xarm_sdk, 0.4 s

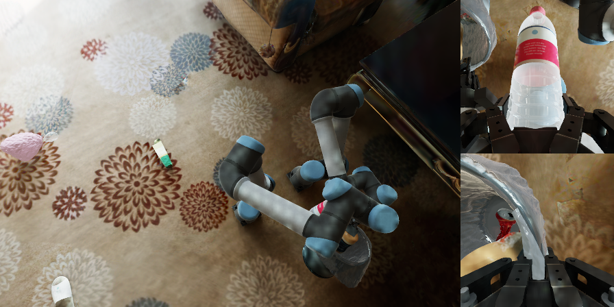R -311 -171 271, -26 42 -87, 47 -73 -49, 6. L -160 -82 532, 19 -14 -97, 93 34 13, 57. Camera -12 331 1455, 26 -15 -96, -50 -87 0
right.set_servo_cartesian([-311.1, -171.0, 270.7, -150.4, 0.0, 32.4])
right.set_gripper_position(64)
left.set_servo_cartesian([-160.3, -81.6, 531.5, 172.4, 11.2, 108.7])
left.set_gripper_position(574)

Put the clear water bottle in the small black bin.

right.set_servo_cartesian([-311.0, -171.0, 270.7, -150.4, 0.0, 32.4])
right.set_gripper_position(2)
left.set_servo_cartesian([-287.5, -149.1, 534.0, 179.3, 17.2, 121.5])
left.set_gripper_position(173)
